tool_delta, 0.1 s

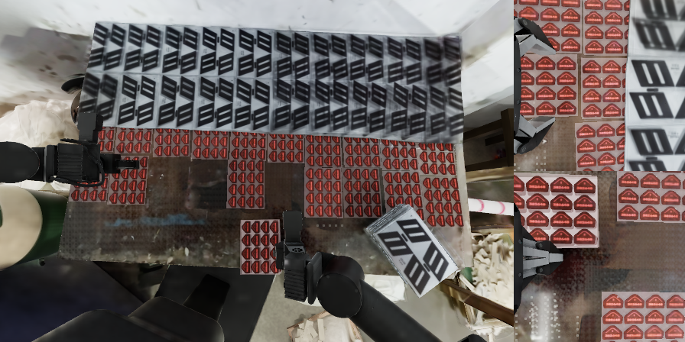R 90 730 -106, 2 99 14, 100 -3 1, 0. L -423 716 140, 0 99 16, 100 0 -1, 94. Camera 751, 0 99 17, 100 0 0

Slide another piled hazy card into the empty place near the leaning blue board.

R499498500500500500500 L500500500500500500499
